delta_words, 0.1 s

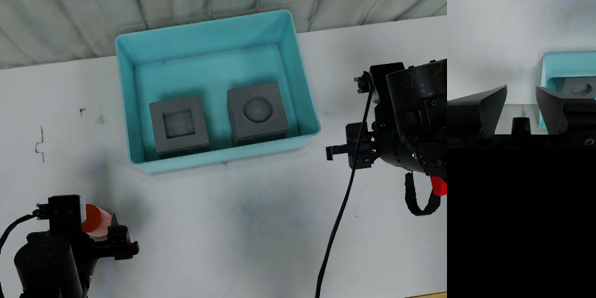R 216 587 185, -4 94 35, -99 1 -13, 38. L -216 691 79, -5 72 69, -100 0 -8, 73. Camera 760, 0 96 28, 100 0 0

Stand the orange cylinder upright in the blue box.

R right 0 tipaway 0 L left 2 down 2 tipaway 0 close 41
